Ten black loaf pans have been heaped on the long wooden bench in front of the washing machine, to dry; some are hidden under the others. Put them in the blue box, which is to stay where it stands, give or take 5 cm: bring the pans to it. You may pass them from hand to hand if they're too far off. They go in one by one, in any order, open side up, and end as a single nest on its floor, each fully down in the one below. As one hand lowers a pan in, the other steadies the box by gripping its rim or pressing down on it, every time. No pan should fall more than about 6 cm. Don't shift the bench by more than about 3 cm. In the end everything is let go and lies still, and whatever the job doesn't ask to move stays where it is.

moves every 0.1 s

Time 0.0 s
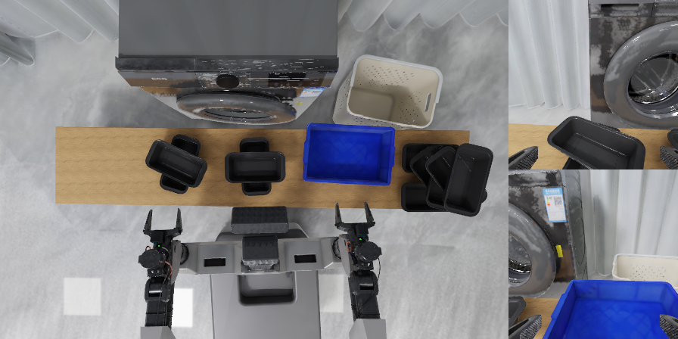C592 R580753217497542591600502502089 L414752213497542591600501503089

R503494504497501497463 L504493505499503500462
R507488508494504494463 L508486510498507500462
R515476521488507488476 L517473525496514500477
R523469531482510483494 L525465537494519500495
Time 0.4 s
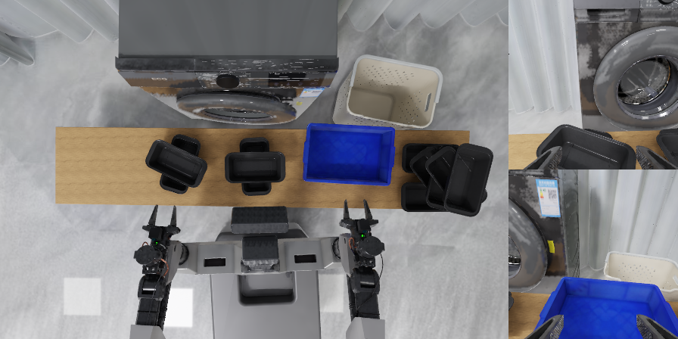C592 R583746222506551586599490499053 L418744219508544589600502491053

R533469542478512485500 L532465548493521500500
R544474548475515486500 L537470553493523501500
R545486549475508492500 L540480556493521501500
R568491545477516491500 L548486555494523500500
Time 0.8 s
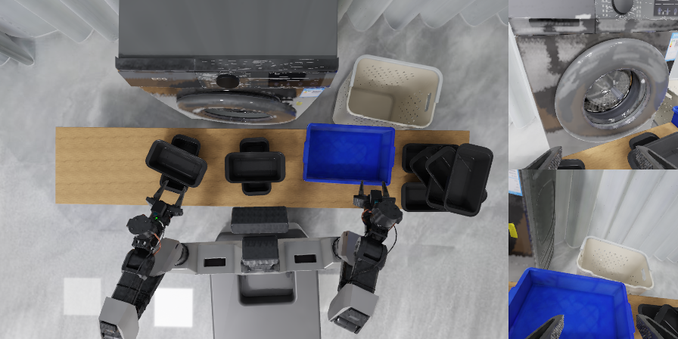C592 R597736238527569567595470493053 L433732240533550580592501461052

R578498538477517494500 L552496553495522501500
R577505533479514497500 L554502551495520500500
R577511520482513500500 L559510544496521500500
R576514511485511502500 L561515541497520500500
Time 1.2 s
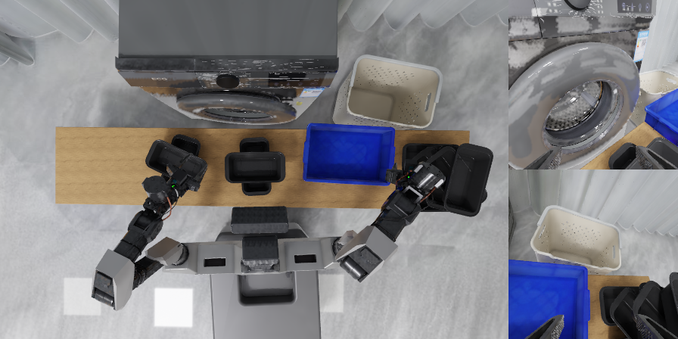C592 R624736250539581543592462488053 L453732259553554566578500437052

R577516500487511502500 L564521534497519500500
R577518493488511503500 L566524530497518500500
R575520484489511504500 L568528521497518500500
R574520478491510504500 L569530516498518500500
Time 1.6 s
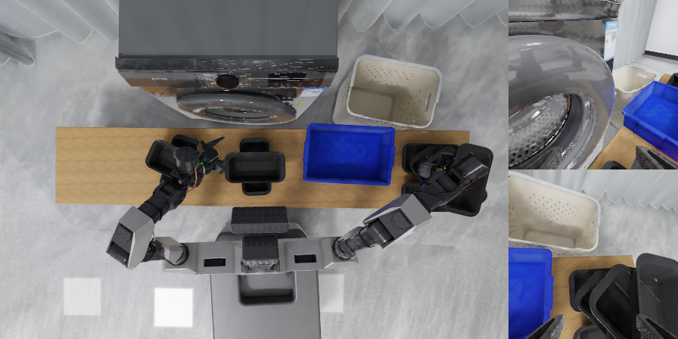C592 R651741248540588526591463484053 L478740270567555550561499421052

R563519474493510504500 L569533508498517500500
R554518473494509504500 L568535504499516500500
R537514479496506503500 L568537497499516499500
R526509484498504502500 L567538492499516499500
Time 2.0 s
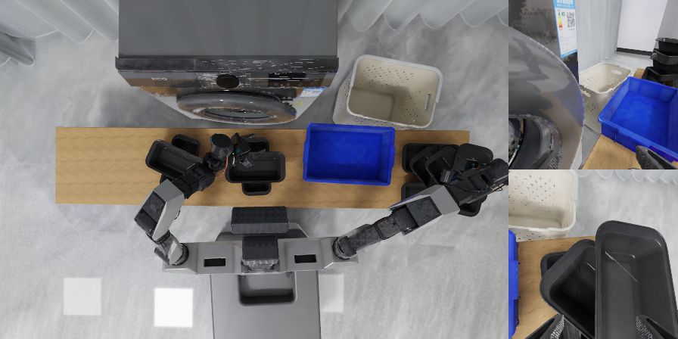C592 R669747240538591516592466479053 L504752272576554535542499409052

R512504491 L565540485499516499500
R506500495 L563540481499515499500
R502499497 L560542475499515499500
R502498498 L559542471500515499500
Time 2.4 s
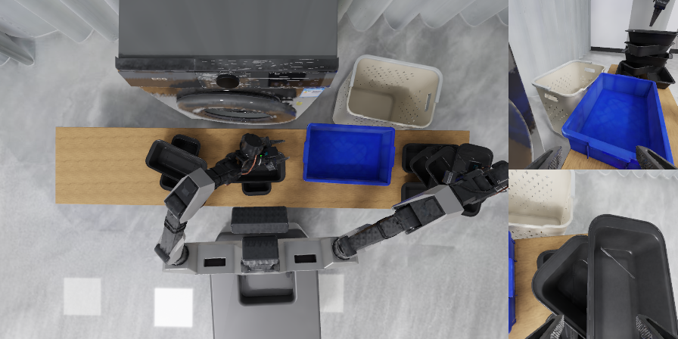C592 R671748239537592515592467478053 L528767265583553519523499403052

R502499498 L556542466500514499500
R501499498 L553542462500514499500
R501499498 L549542457500514499500
R502499498 L547542455500514499500
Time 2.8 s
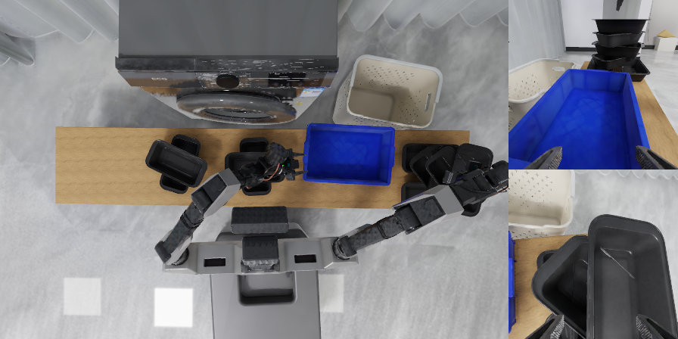C592 R671748239537592515592467478053 L548782251586552505506500400052

R502499498 L539538457500512499500
R501499498 L532534460500510499500
R501499498 L521524470500508499500
R501499498 L514515479500505499500
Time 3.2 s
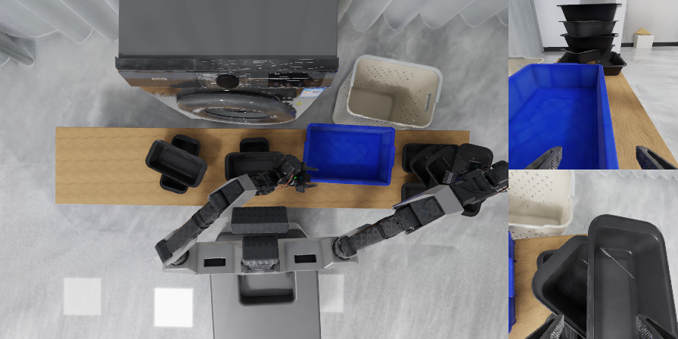C592 R671748239537592515592467478053 L559794237586551494493500400052

R502499498 L507507491
R502499498 L503500498
R502499498 L501498501
R501499498
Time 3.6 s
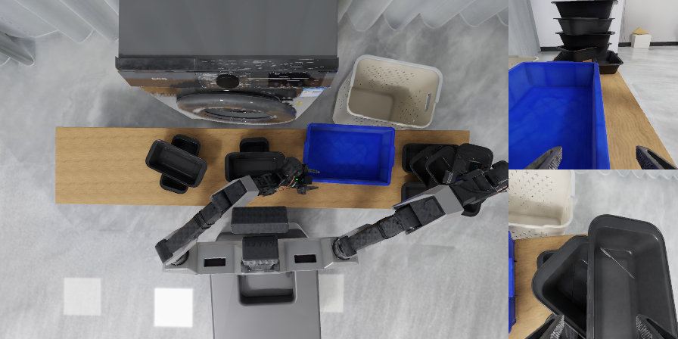C592 R671748239537592515592467478053 L560795235586551493492500400052

R501499498 L500498501
R501499498 L500498501
R502498498
R502499498
R501499498
hold
R501499499
R501499499
R501499499
R501505498 L502507499500500500487
R501511497 L504515497500500500487
R502521497 L511523496500500500493
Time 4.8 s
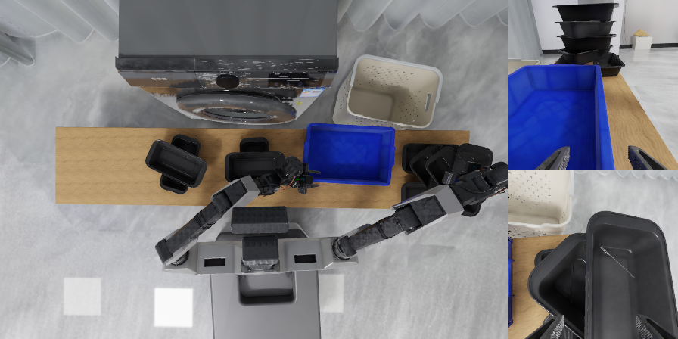C592 R672750238538591516591466478053 L562796236587549494493501400040

R503527498 L515533492
R503527500 L514525493
R504523500 L510516493
R504516500499500501460 L506507495499501500460
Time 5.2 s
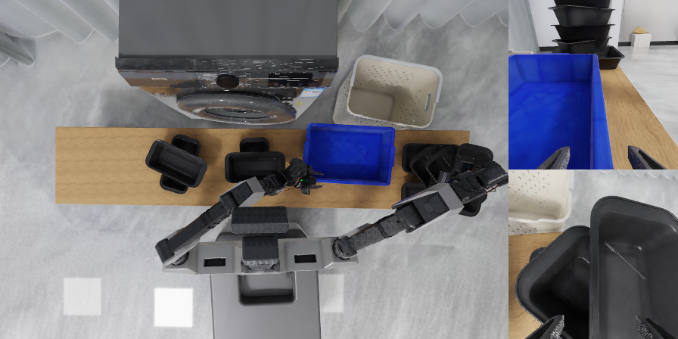C592 R673758239538591516591466478046 L567804234586550493492501400032

R503511500499500500460 L503502498500501500460
R502505500500500500461 L500502499500500500475
R500503499500500500480 L500500500500500500488
R501501499500501500493 L500501499500500500488
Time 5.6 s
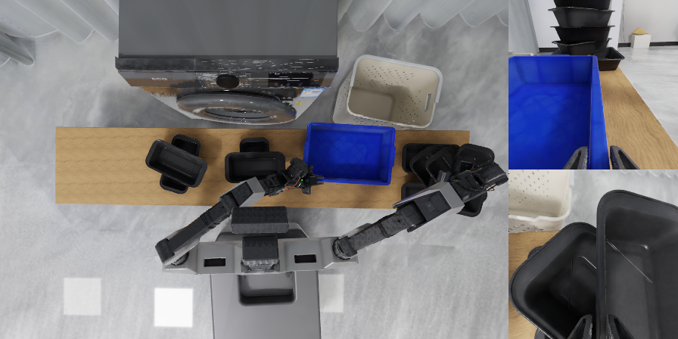C592 R674760239538591516591465479007 L567804234587549493491501400013

R500501499500501500493 L500502499500500501488
R500495499500500500493 L499502499
R500490499
R500480499
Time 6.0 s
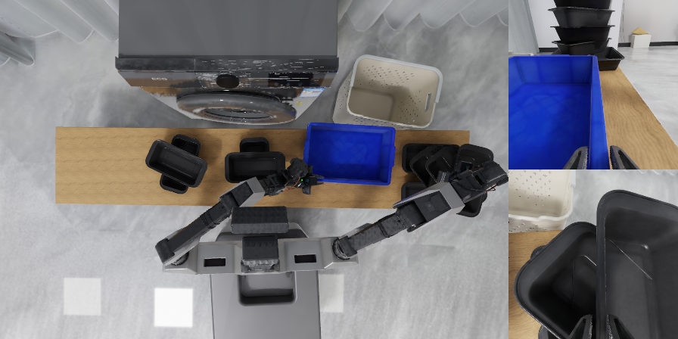C592 R673759238536592515592468479007 L567804234587550493491501400013

R502472499 L500502499
R504473500 L500502499
R504478501
R503488500
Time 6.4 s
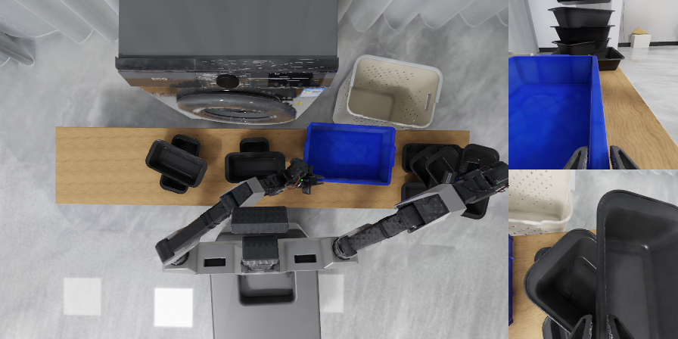C592 R673752238536592515592468478007 L567804234587550493491501400013

R504492500
R503496500
R502496500
R502496500
R502496500
R502496500
R502496500
R502496500
R502496500
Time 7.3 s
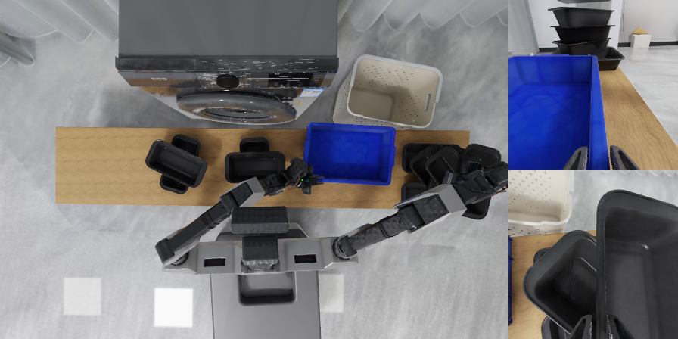C592 R673751238536592515592467478007 L567804234587550493491501400013

R502497500
R501498501
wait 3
R492500500500496500493
R482500499500492500493
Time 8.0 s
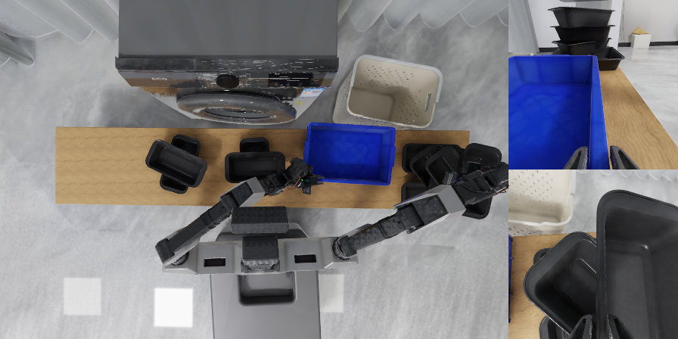C592 R672751238537592517592466482007 L567804234587550493491501400013

R459502497500482500493
R442503496500474500493
R429505496500469500493
R426507498501465499493
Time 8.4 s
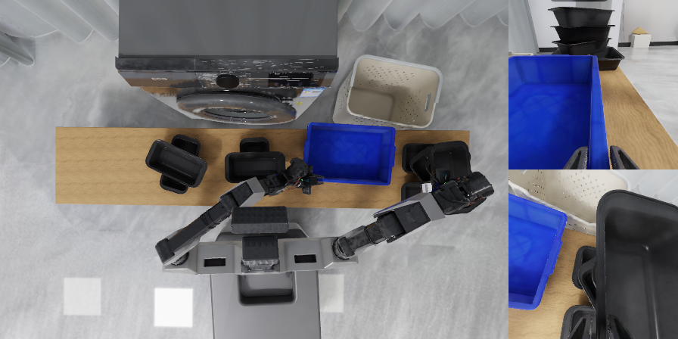C592 R650754236527592529592467519007 L567804234587550493491501400013

R427513501501463500493
R431517503501463500493
R437523508501463501493
R440527510500463501493
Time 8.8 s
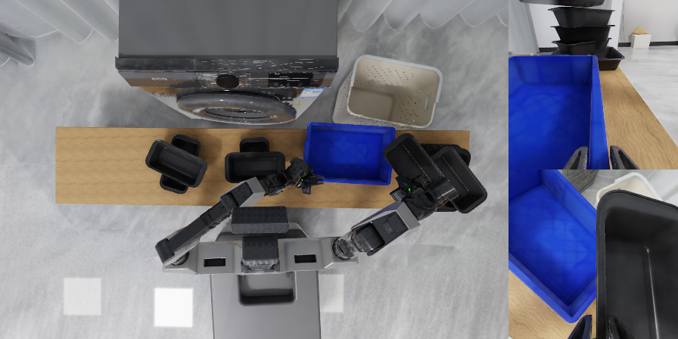C592 R625761238509591540570466563007 L567804234586550493491501400013

R444533515500462501493
R447537519500462502493
R452544525499461502493
R455550528498462502493
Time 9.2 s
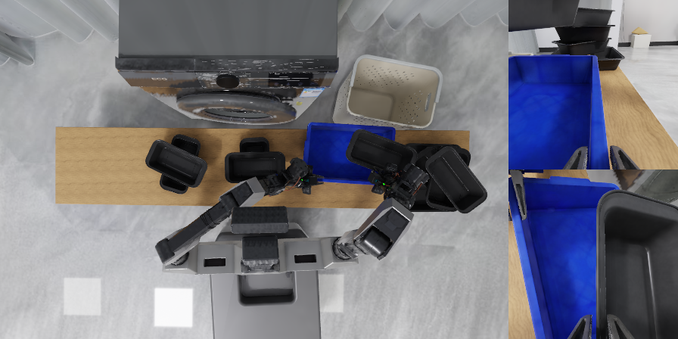C592 R607774247489590541526463589007 L567804234586550493491501400013

R467560520496473503493
R477567511494483504493
R488565501492493503493
R493561495492498503493
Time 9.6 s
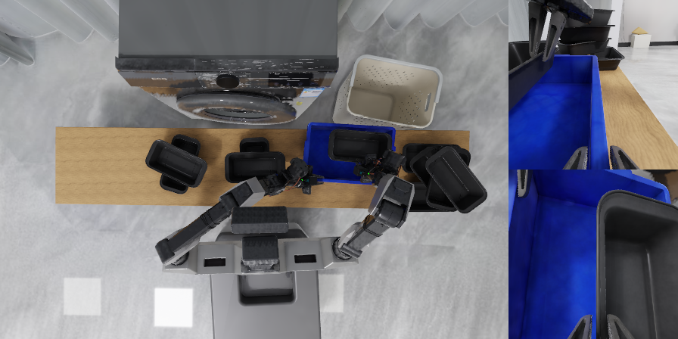C592 R600796254480592534507467594007 L567804234586550493491501400013

R496549493494500502493
R496540493495500502493
R496528494496500502493
R497520495496500502493
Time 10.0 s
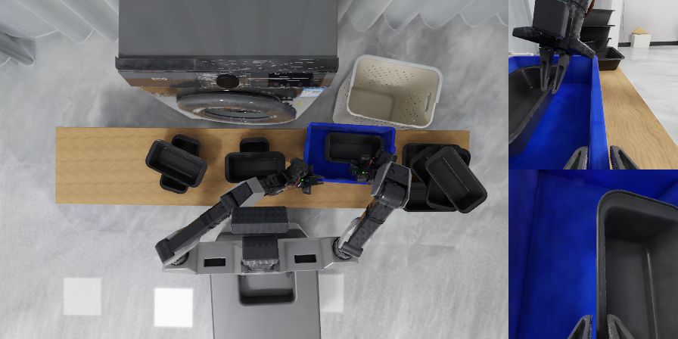C592 R600809252478593530507471595007 L567804234586550493491501400013

R497511496497500501529
R498506497499500501529
R498503497499500501522
R498503496498500501505
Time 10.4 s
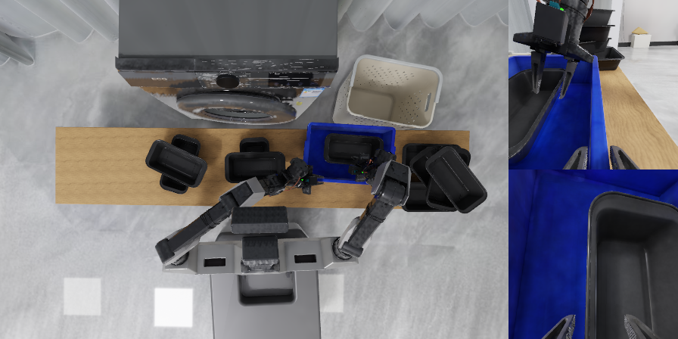C592 R600810253479593530507471595035 L567804234586550493491501400013

R497503496
R497503496
R497503496
R498503496
R498503496
R498502496
R497502496
R497503496
R497503496
R498503495
R498503495
R498494494498501501517
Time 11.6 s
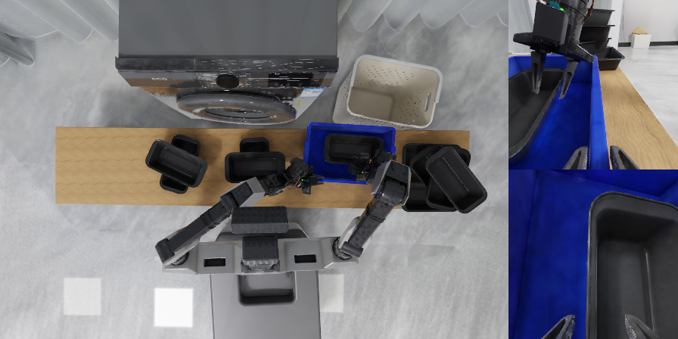C592 R600810253478593530507471596038 L567804234586550493491501400013

R498485493498501501517
R509468490499503500509
R520455488500506499500
R540455485500514497500
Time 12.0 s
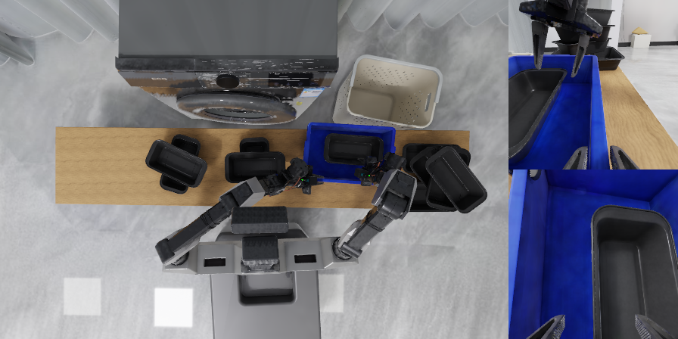C592 R605798249480594529513473595051 L567804234586550493491501400013

R552462482500519496500
R559467478500521495500
R559469476499521496500
R559470476499522496500
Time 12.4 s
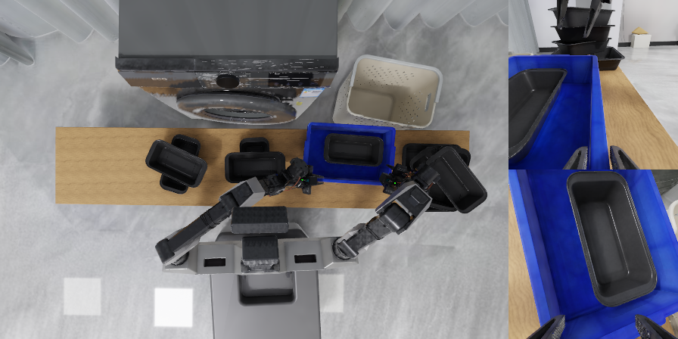C592 R627785241495594533536471589051 L567804234586550493491501400013

R560470476499522496500
R559470475499522497500
R559471475499522497500
R558473475499522497500
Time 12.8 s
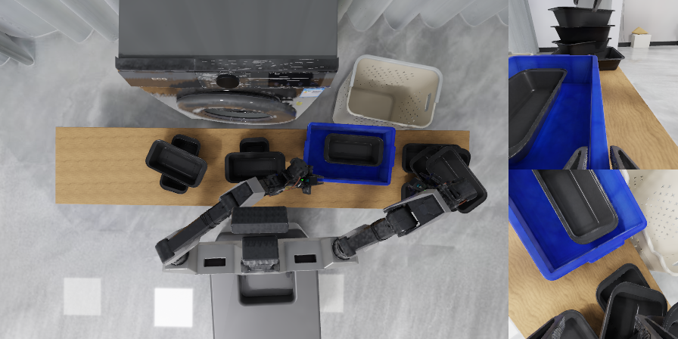C592 R651771233511594532557468575051 L567804234586550493491501400013

R558473475499522497500
R551478478499519498500
R544482480499516499500
R529490485499511500500
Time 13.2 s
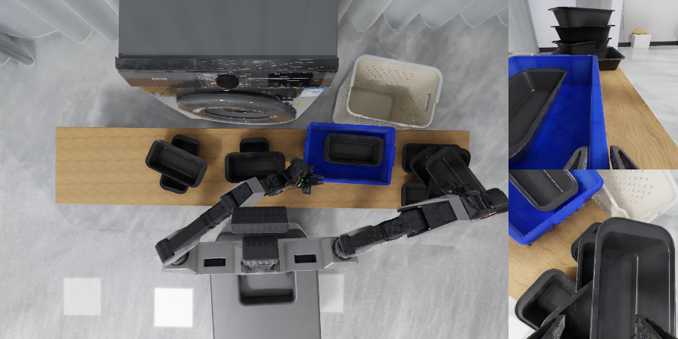C592 R670761227523593528571464561051 L567804234586550493491501400013

R520495489499508501500
R508501494499505502500
R502504496499502502500
R498505497
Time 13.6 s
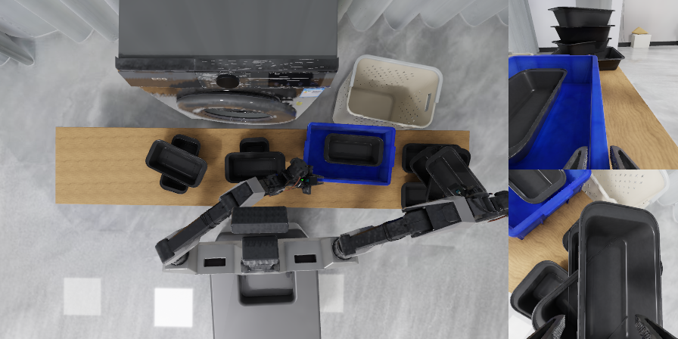C592 R674759225524593527574464557051 L567804234586550493491501400013

R498505497
R498505497
R498505498
R498505498
R498505498
R498505498
R498505497
R498504498
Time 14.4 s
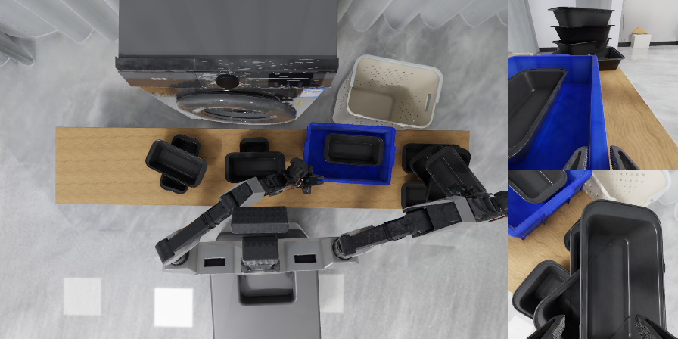C592 R674760225524593526574465557051 L567804234586550493491501400013

R498502499
R499502499
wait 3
R499501500
R499501500
hold
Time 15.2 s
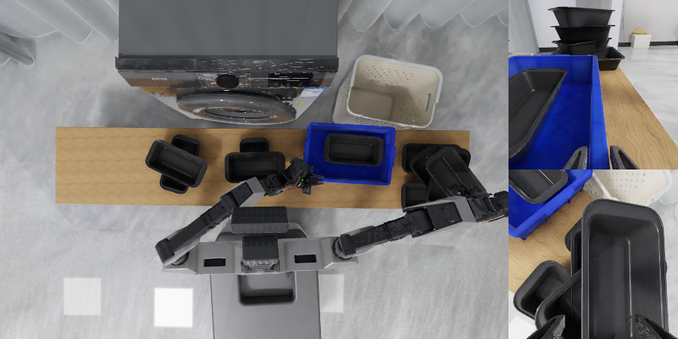C592 R674760225523594526575466557051 L567804234586550493491501400013

hold
R499507500
R499513500
R499523501
R500529503
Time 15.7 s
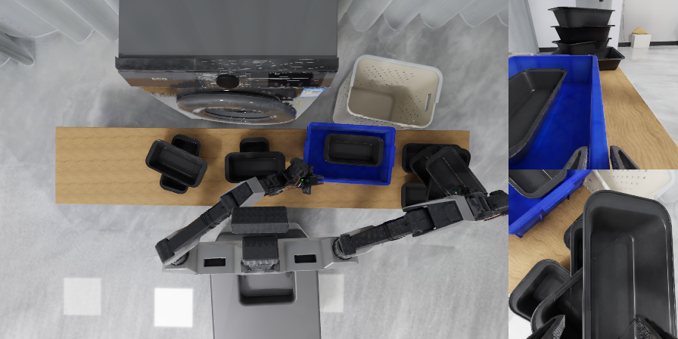C592 R674765225524593526574465557051 L567804234586550493491501400013

R500529503
R500525503
R501516503500500501460
R500511503500500500460
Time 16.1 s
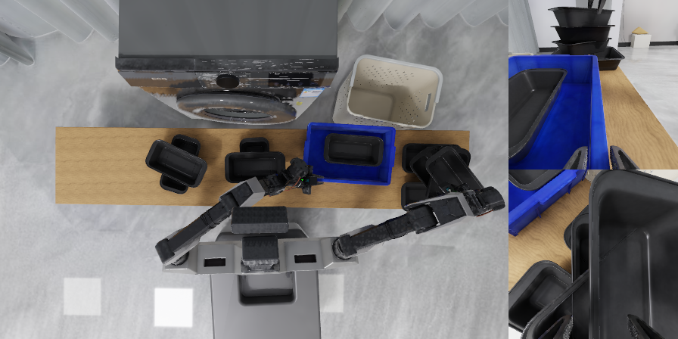C592 R675773226524594526575465557029 L567804234586550493491501400013

R501505502500500500462
R499503501500500501481
R500501500500500500493
R499501500500500500493
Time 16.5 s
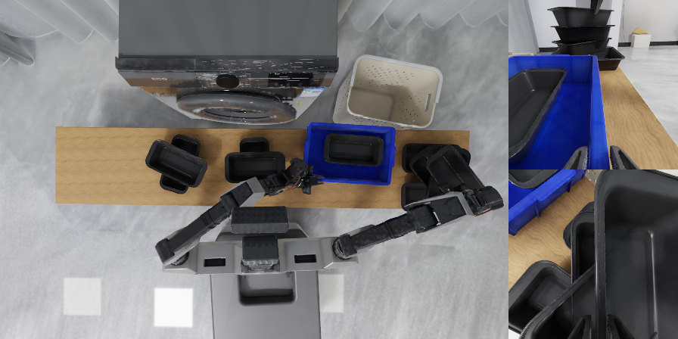C592 R675774226523594526575466557007 L567804234586550493491501400013

R499495500500500500493
R500489501
R499480500
R501472500
R504471502
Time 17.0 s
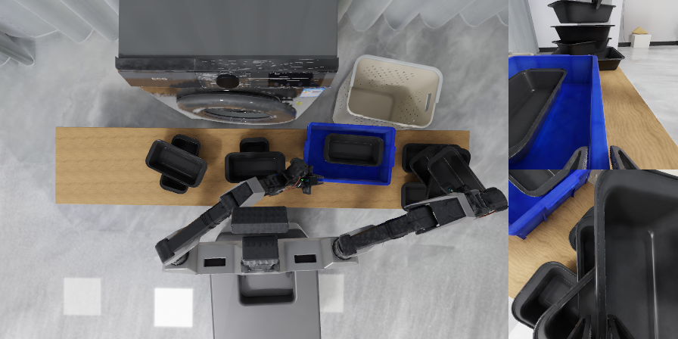C592 R673769225521595524577469556008 L567804234586550493491501400013

R504476504502499497493
R502487503
R502493502
R502495502
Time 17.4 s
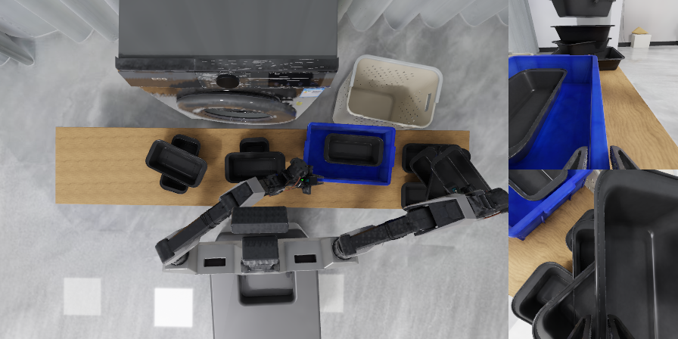C592 R674766225522594525576468556008 L567804234586550493491501400013

R502495502
R502495502
R502496502
R502496502
R502496501
R502496501
R502496501
R501497501
R501497501
R501498501
R501498501
R501498501
R501498501
R501498501
R501498501
R501498501
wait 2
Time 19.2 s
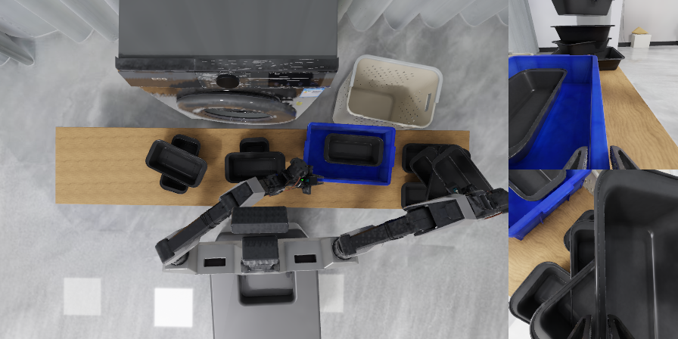C592 R674765226522594526576467556008 L567804234586550493491501400013

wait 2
R491501503500497500493
R482501505500494500493
R461504512500488501493
R445506517500484501493
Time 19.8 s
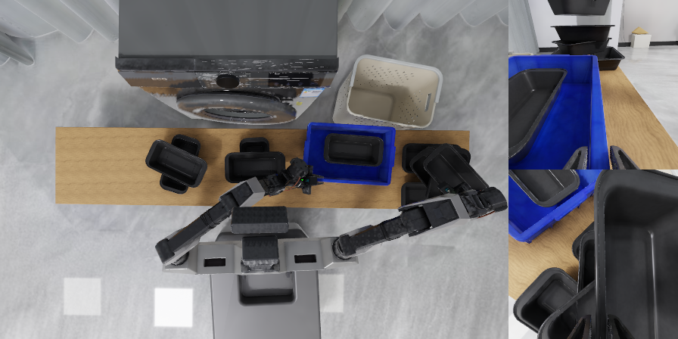C592 R666765228520594528568466564008 L567804234586550493491501400013

R432508522500480501493
R429508523500479500493
R428512524500478500493
R429514524500478500493
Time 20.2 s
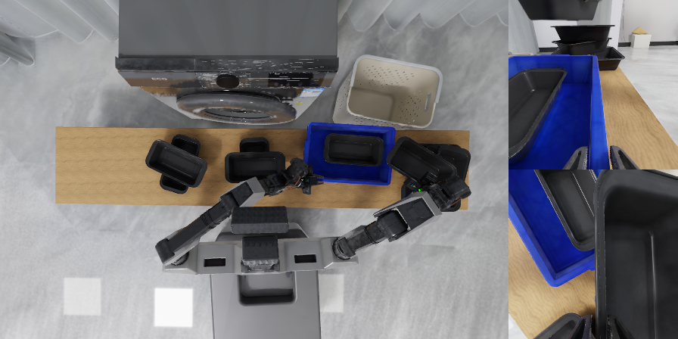C592 R640770237511594533548466581008 L567804234586550493491501400013

R429518524500478501493
R430520524500478501493
R431524523499478501493
R431526523499478501493
